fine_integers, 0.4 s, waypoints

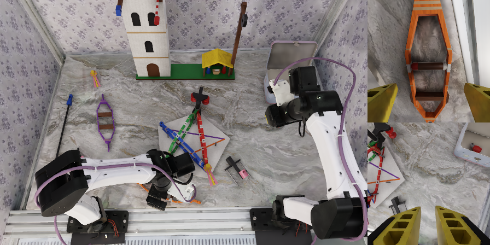R 275 -278 216, 40 11 -91, 29 -96 1, 18. L 97 80 28, 0 -1 -100, -94 35 -1, 90. Camera -152 2 953, 49 1 -87, -1 -100 -2
27505,-27761,21622,-29839,-4375,-6509,1792,9737,7996,2829,17936,-25786,114,8989

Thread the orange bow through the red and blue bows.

27508,-27739,21619,-29820,-4399,-6505,1768,9825,7685,1241,17945,-25799,51,9062
